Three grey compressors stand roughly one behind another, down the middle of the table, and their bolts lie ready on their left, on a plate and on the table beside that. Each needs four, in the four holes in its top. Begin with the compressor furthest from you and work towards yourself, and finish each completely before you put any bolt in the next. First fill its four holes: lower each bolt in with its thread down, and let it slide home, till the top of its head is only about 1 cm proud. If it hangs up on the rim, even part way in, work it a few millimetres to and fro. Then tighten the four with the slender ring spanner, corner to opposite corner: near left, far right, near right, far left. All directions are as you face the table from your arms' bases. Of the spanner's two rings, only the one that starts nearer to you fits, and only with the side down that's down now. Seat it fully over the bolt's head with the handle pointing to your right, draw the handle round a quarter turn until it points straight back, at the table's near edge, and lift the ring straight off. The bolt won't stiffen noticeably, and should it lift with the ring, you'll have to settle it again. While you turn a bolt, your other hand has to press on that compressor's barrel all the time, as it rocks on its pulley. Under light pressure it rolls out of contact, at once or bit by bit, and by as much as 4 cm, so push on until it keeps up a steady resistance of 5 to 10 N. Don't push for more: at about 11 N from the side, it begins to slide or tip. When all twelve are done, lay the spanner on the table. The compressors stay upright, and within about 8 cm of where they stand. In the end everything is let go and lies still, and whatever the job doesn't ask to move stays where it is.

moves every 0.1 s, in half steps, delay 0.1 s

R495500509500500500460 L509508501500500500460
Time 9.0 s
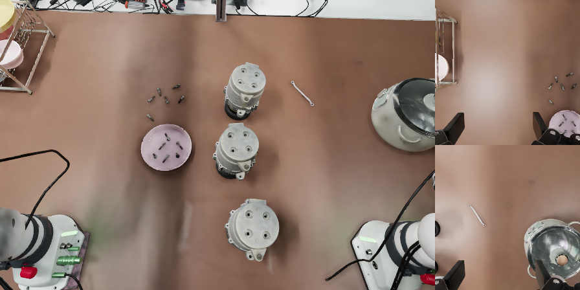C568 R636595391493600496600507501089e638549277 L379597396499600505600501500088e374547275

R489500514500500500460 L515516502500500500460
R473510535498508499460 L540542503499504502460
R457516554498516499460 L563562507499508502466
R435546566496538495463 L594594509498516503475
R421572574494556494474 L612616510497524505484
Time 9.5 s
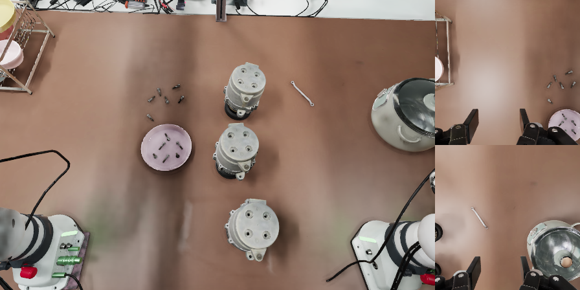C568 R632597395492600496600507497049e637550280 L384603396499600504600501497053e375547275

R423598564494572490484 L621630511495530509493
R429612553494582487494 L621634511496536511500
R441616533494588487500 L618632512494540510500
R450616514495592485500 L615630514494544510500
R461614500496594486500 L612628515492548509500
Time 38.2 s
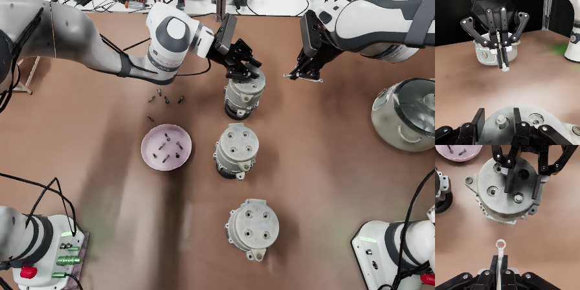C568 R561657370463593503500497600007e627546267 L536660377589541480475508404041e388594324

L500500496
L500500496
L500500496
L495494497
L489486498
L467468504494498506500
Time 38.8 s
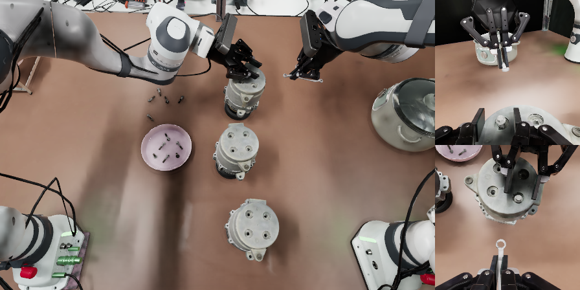C568 R561657370463593503500497600007e627546267 L536660377589541480475507403041e387594324

L445450507489496514500
L402452512476492532500
L366462514466486550500
L347494512460480564500
L343520507457474572500
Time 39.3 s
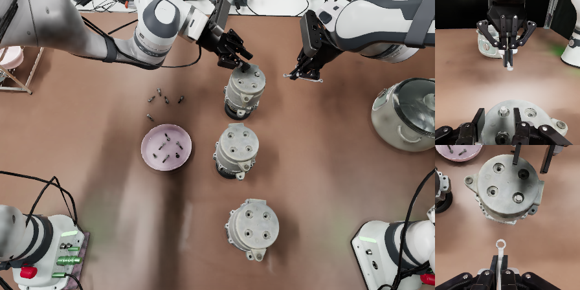C568 R561657370463593503500497600007e627546267 L525653380583551478480491402041e386584320

L355548498458466575500
L371566494460462576500
L389578488463458575500
L400584485465456575500
L406588486471452573500
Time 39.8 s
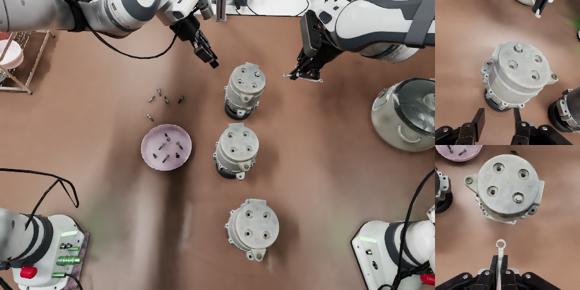C568 R561657370463593503500497600007e627546267 L498660384557580478515464408041e388571310

L411590489474450573500
L415596491479450571500
L417602491482448570500
L420616490488448567500
L423628489491448567500
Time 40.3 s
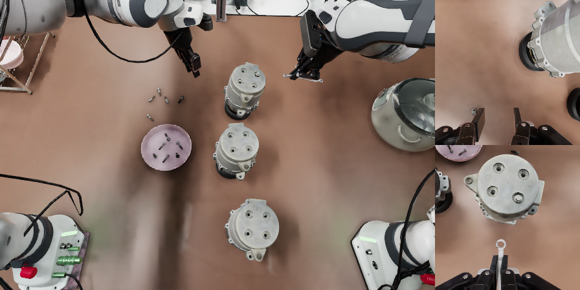C568 R561657370463593503500497600007e627546267 L480674384521596482562472426041e396570306

L438636491494456557500
L452640490495464548500
L473626491496476535500
L486612489496484523500
L497588489495494513500
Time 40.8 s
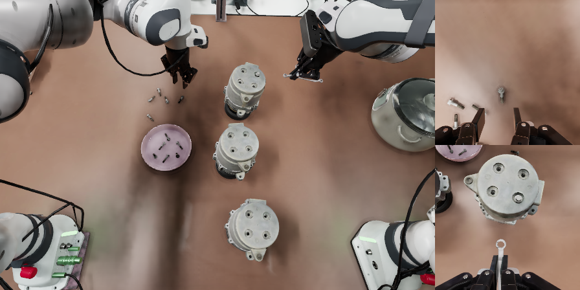C568 R561657370463593503500497600007e627546267 L467691384493599485586498449041e404575307

L503570490492500505500
L508556491492504502500
L508550491493506500500
L510548487493508500500
L511546486493508500500
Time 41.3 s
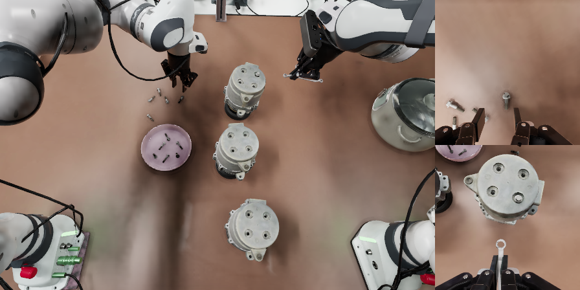C568 R561657370463593503500497600007e627546267 L466696385490598485588502453041e406579309

L512546484491508499500
L511546486492508498500
L509544484492508498500
L509544484492508498500
L512544484492508498500
L512544484492508498500
L512544484492508498500
L512544484492508498500
L512544484492508498500
L511540486492508498500
L510530492495506497500
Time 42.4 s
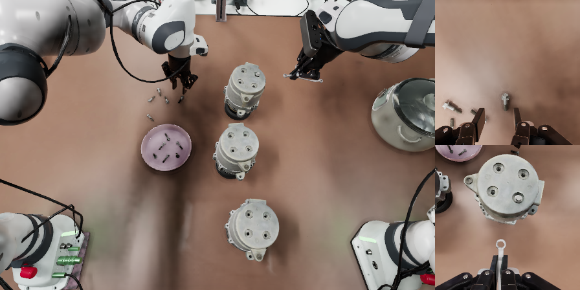C568 R561657370463593503500497600007e627546267 L466699384489598483588502452041e407580309

L508514498497504498500
L505502503
L505496503
L504496500
L503496499
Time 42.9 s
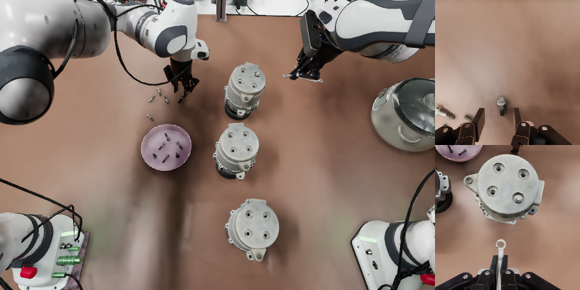C568 R561657370463593503500497600007e627546267 L467702383489598482587501451041e408582311

hold
hold
hold
hold
L499506497498502499486
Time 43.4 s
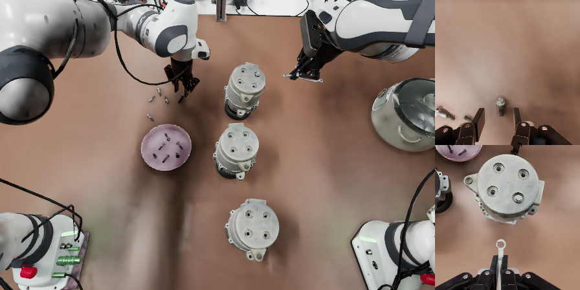C568 R561657370463593503500497600007e627546267 L467702383489598482587501450041e408582311

L498512499498500499486
L498528499498500499489
L500542500
L501544503
L503540506
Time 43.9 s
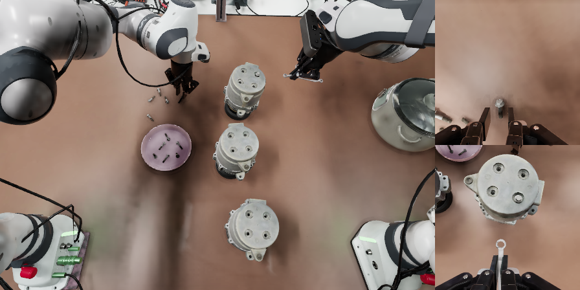C568 R561657370463593503500497600007e627546267 L467705382489597481586500450027e408584311

L504528509
L503518511
L503508511
L503504511
L501504510
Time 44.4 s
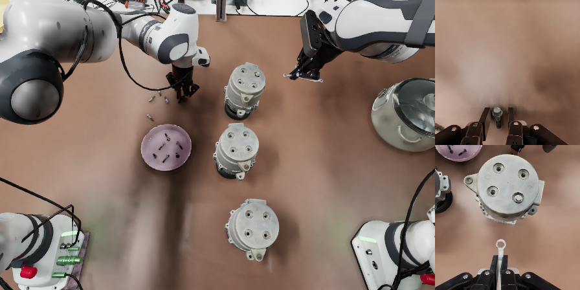C568 R561657370463593503500497600007e627546267 L467710382489597480587500450027e409586313

L501504510
L501504510
L501504510
L499504509
L500504507
L500504507
L500504507
L500504507
L500504507
L499504506
L498504503
hold
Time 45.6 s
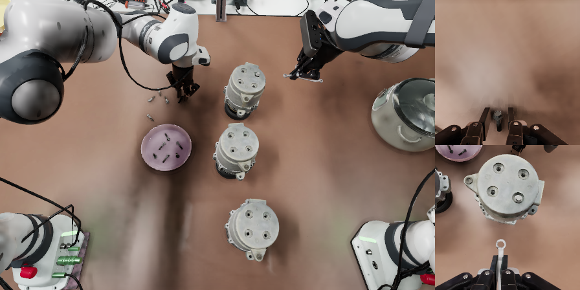C568 R561657370463593503500497600007e627546267 L467710383489598481587500450027e409587313

hold
hold
hold
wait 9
L499500497500498500473
L499500497500498500473
